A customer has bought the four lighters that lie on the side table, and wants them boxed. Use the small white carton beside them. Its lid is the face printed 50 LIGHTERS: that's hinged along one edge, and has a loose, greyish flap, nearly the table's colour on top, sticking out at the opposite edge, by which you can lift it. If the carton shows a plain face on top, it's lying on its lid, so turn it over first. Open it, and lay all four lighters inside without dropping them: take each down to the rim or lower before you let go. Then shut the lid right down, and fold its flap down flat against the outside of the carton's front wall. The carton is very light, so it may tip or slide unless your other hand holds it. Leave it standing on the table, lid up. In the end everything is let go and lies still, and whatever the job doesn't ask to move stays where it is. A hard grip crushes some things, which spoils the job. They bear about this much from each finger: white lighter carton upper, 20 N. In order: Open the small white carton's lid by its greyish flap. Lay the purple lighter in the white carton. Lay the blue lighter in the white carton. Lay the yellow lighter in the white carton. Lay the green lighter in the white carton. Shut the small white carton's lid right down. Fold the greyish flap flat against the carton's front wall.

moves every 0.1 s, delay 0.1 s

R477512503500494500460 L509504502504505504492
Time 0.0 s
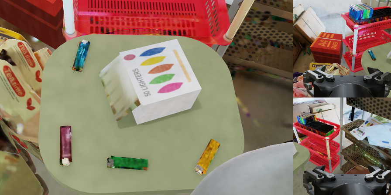C561 R680583343452557567581498559104e678575219 L429622324523559577595503469104e445588182

R453523506500487500460 L518507503508510509492
R440530507499483500460e502489502 L528512503510514511494
R439530508499483500478e503484505 L531513505512515512500e508502495
R440535506498484500490 L533514505513516512500e506503497
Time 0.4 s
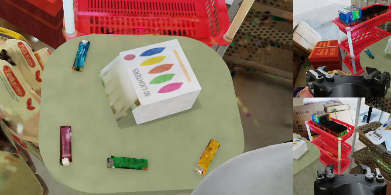C561 R662591345441557558569498572059e679574220 L436625326527552581587522456097e447590181

R439533506499483500500 L534515504513517513500
R438532506499483500500 L534514505513517513500
R438530506499483500500e511492527 L534513505513517513500
R438531505499483501500e512491532 L534513505514517513500
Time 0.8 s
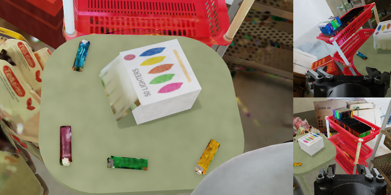C561 R638604348430558542550498586053e682572228 L449631328537544582566549444097e448592181

R439532505499483501500 L534513506514517513500
R440532505499483500500 L533514506513517513500
R440531505499483500500 L532513506513517513500
R440532504499483500500 L532513506514517513500
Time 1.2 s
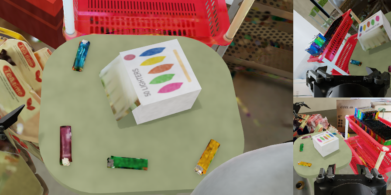C561 R613616351422557524528498596053e687569244 L463636331550537579538572442097e447599184

R441532504499484500500 L532513506514517513500
R442532505499484500500 L532513507514516513500
R443532506499484500500 L532512507514516513500
R443532506499484500500 L533511507514517513500
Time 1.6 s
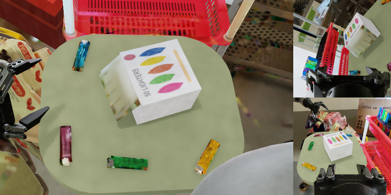C561 R588628353418557504504499600053e687570269 L476642333561534572506588453097e444607190

R443532506499484500500 L532511507514517513500e462480525
R444532507499484500500 L532513504512517513500e459474528
R446531508499484499500e467506571 L531517501510516513500
R447531508499485499500e460505568 L527513503510514511500
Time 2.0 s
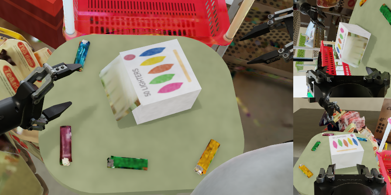C561 R563641355419557484480499598053e678574298 L489647336570534562478594473097e433605200

R448529510500486500500 L524508504510513509500e478493526
R471517507500492500500 L513505502505507505500e484490517
R494508503 L504503500
R503503503
